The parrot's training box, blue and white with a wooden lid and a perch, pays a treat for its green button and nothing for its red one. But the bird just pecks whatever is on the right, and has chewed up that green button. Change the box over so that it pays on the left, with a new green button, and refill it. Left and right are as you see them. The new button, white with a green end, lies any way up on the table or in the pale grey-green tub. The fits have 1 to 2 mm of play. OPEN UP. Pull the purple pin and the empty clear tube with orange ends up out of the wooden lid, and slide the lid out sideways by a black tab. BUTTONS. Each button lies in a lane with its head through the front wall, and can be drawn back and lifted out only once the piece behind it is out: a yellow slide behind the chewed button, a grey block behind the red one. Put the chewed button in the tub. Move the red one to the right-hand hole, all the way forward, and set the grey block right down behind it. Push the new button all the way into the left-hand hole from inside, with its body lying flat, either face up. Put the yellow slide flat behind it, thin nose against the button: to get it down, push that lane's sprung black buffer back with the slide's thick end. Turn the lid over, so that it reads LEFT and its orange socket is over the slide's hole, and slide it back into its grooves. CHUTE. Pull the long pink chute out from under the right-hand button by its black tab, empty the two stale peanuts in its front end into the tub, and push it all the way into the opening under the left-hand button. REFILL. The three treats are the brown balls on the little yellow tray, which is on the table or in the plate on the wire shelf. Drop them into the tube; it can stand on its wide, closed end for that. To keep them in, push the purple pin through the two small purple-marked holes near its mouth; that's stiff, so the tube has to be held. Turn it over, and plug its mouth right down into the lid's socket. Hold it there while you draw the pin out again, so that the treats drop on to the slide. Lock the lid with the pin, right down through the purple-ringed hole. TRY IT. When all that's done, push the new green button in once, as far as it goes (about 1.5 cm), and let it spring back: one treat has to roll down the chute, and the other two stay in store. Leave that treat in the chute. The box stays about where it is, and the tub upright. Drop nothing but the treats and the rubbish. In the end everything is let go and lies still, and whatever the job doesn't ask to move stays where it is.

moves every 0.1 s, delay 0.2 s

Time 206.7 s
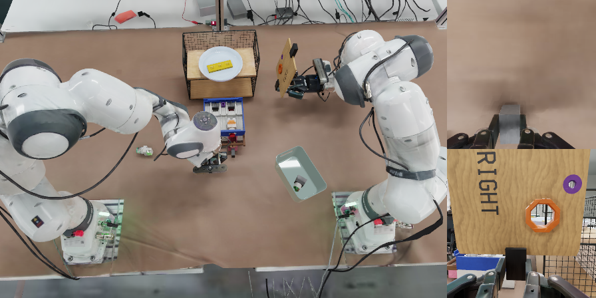C566 R554730424400500493493500600026e598636365 L486759347500600497400500491024e409609321

L498420510505501500490
L497420509504501500490
L500416513503500499490
L504411519503500499490
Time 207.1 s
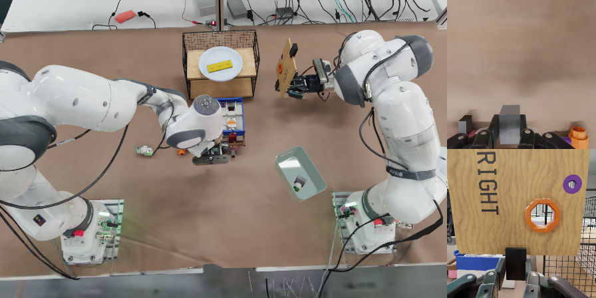C566 R554730424400500493493500600026e598636365 L487739349499600497400499492024e401602313

L503430516503500499490
L507435525503500499490
L512439534
L516449542
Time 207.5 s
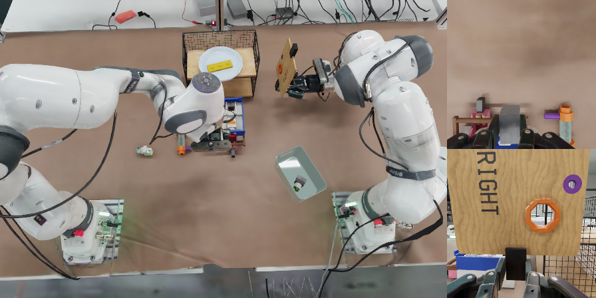C566 R554730424400500493493500600026e598636365 L488720353499600498400499493024e395598307

L519457548
L521467551
L517479540
L519487542
